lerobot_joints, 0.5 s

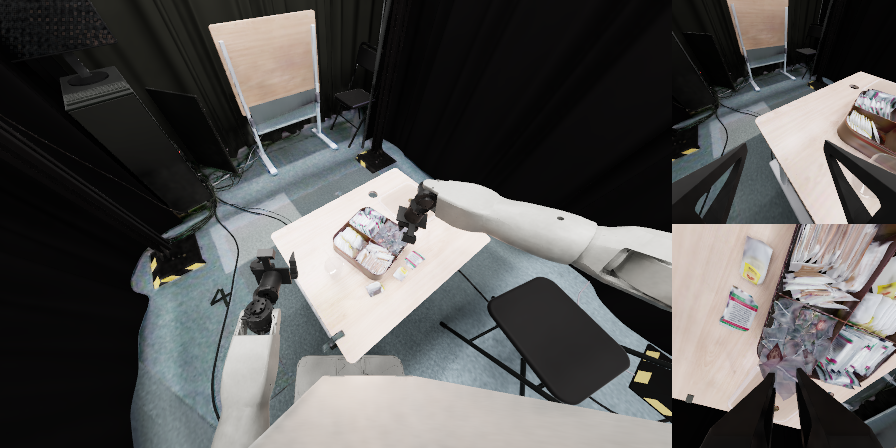R joints -62 -50 85 93 28 24 69, 578 -199 128, 4 6 -100, 33 94 7, 21. L joints -30 3 3 -126 5 27 -1, 449 249 171, 93 1 -36, 2 -100 2, 89. Torso joints -380. Base. Camera 160 58 771, 57 0 -82, 0 -100 -1
{"right_j1.pos": -62.3, "right_j2.pos": -49.5, "right_j3.pos": 84.9, "right_j4.pos": 93.1, "right_j5.pos": 27.9, "right_j6.pos": 23.8, "right_j7.pos": 68.8, "right_grip.pos": 24, "left_j1.pos": -30.4, "left_j2.pos": 3.2, "left_j3.pos": 2.9, "left_j4.pos": -126.2, "left_j5.pos": 5.3, "left_j6.pos": 26.7, "left_j7.pos": -0.9, "left_grip.pos": 99, "t1.pos": -380.0, "forward.pos": 0.0, "left.pos": 0.0, "turn_left.pos": 0.0}

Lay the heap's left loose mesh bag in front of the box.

{"right_j1.pos": -55.1, "right_j2.pos": -58.4, "right_j3.pos": 79.7, "right_j4.pos": 86.7, "right_j5.pos": 25.9, "right_j6.pos": 17.6, "right_j7.pos": 58.3, "right_grip.pos": 20, "left_j1.pos": -30.4, "left_j2.pos": 3.2, "left_j3.pos": 2.9, "left_j4.pos": -126.2, "left_j5.pos": 5.3, "left_j6.pos": 26.7, "left_j7.pos": -0.9, "left_grip.pos": 99, "t1.pos": -380.0, "forward.pos": 0.0, "left.pos": 0.0, "turn_left.pos": -0.2}
